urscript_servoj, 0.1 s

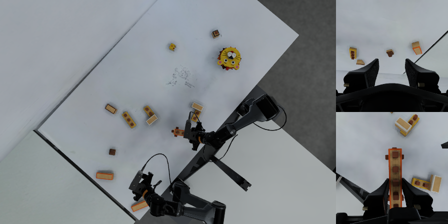R joints 75 93 -61 -27 48 61, 156 28 93, 34 20 -92, 52 -85 0, 31. L joints 31 48 -40 -17 53 28, 213 366 168, 56 10 -82, -18 98 -1, 54. Camera 284 52 1340, 3 -3 -100, -75 -66 0
servoj([1.3162, 1.6215, -1.0693, -0.4778, 0.8356, 1.0701]) # right
rq_move(176) # right
servoj([0.5367, 0.8357, -0.7039, -0.3034, 0.9270, 0.4901]) # left
rq_move(118) # left

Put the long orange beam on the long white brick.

servoj([1.3231, 1.6334, -1.0669, -0.4880, 0.8308, 1.0894]) # right
rq_move(255) # right
rq_move(116) # left
